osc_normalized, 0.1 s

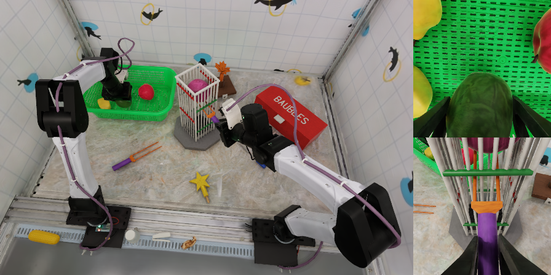R 295 -69 184, 61 60 -51, 70 -71 0, 18. L 464 334 64, 26 1 -97, 7 -100 1, 55. Camera -156 -47 829, 52 2 -85, 8 -100 2

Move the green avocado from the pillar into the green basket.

[0.000, 0.000, 0.000, 0.000, 0.000, 0.000, 1.00, 0.000, 0.000, 0.000, 0.000, 0.000, 0.000, -0.05]
